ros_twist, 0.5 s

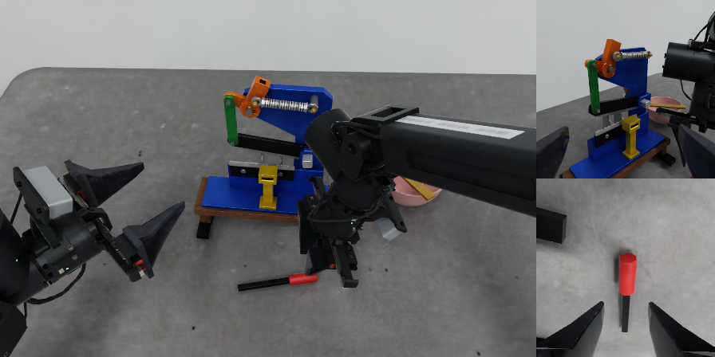R 317 -65 57, -5 32 -95, -99 -15 0, 32. L 314 121 211, 68 -74 1, -74 -68 0, 80. Camera -39 -9 618, 67 0 -74, 0 -100 0

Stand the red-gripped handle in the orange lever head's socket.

right_twist: {linear: {x: -0.005, y: 0.023, z: -0.075}, angular: {x: -0.04, y: -0.01, z: -0.02}}
right_gripper: {position: 0.032}
left_twist: {linear: {x: -0.001, y: 0.000, z: -0.002}, angular: {x: 0.00, y: 0.00, z: 0.00}}
left_gripper: {position: 0.080}
